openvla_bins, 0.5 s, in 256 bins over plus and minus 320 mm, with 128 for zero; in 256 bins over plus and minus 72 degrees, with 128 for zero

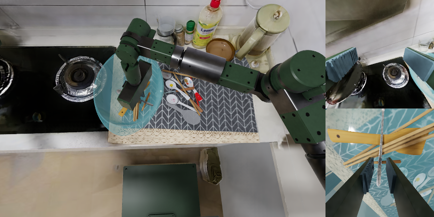R -92 -43 648, -3 29 96, 41 -87 28, 23. L -374 -138 304, -6 -79 61, 94 16 31, 86. Camera 682, 3 -29 -96

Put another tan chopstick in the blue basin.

151 105 110 129 126 119 68 128 128 128 128 128 128 255
